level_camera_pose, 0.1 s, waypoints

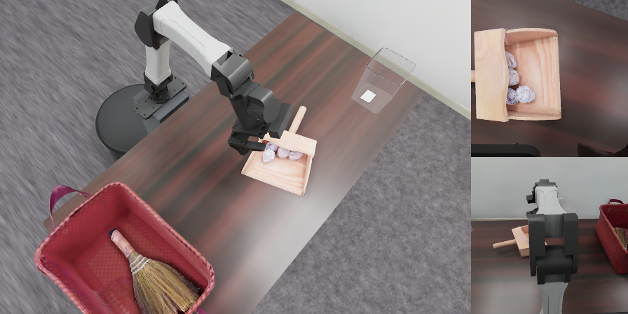R 37 814 461, 33 92 -20, -42 -4 -91, 74. Camera 959, 0 89 45, 100 -1 0
R509704365533592480458496409074

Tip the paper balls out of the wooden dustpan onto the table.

R517703371534592479456496411074
